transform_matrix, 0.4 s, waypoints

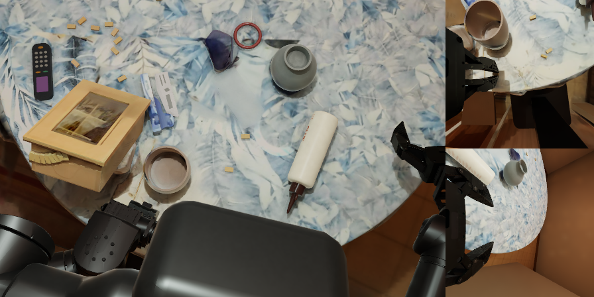R 479 -322 109, 77 23 -60, 28 -96 -1, 95. L 103 182 35, 0 -1 -100, -99 12 0, 9. Camera 119 17 1170, 17 5 -98, 27 -96 0
right matrix: 0.575 0.278 0.769 0.479 0.160 -0.961 0.228 -0.322 0.802 -0.008 -0.597 0.109; gripper: 0.095
left matrix: -0.119 -0.993 0.003 0.103 -0.993 0.119 -0.009 0.182 0.008 -0.004 -1.000 0.035; gripper: 0.009

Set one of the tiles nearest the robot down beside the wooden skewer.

left matrix: -0.121 -0.993 -0.004 0.101 -0.993 0.121 -0.002 0.191 0.003 0.004 -1.000 0.014; gripper: 0.024
